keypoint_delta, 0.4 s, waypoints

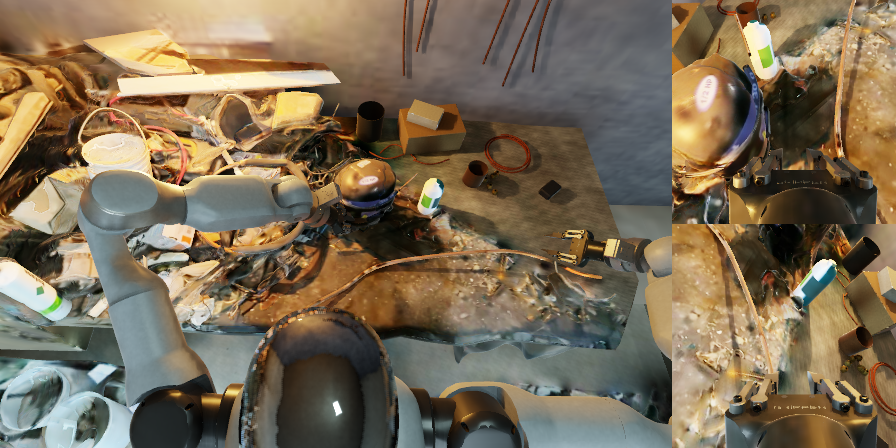R 567 982 495, -42 74 52, 26 -45 85, 35. L 54 1003 563, 53 81 25, 28 11 -95, 30. Camera 1166, 0 87 49, 100 0 0

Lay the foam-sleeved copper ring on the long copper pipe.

R354481548505517447465516460 L385478528514490511493498513
